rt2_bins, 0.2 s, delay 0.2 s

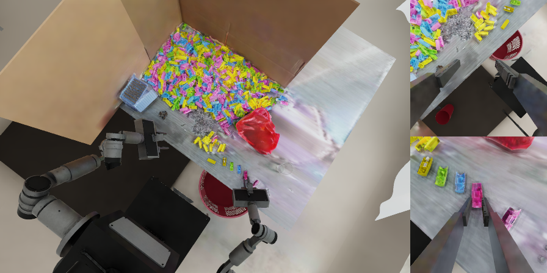R 487 -235 18, 52 35 -78, 56 -83 -1, 17. L 405 189 179, 29 -29 -91, -71 -71 0, 60. Camera 391 -46 1232, 13 9 -99, 57 -82 0

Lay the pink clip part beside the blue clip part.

0 128 129 129 128 128 127 168 128 128 128 128 128 128 88
